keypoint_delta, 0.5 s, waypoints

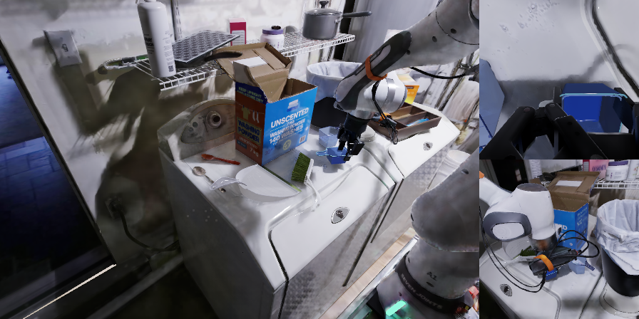R 400 529 767, -6 100 2, 10 2 -99, 57. Camera 567, 0 59 81, 100 -1 0

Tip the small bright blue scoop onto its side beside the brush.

R515505495502501455501498535
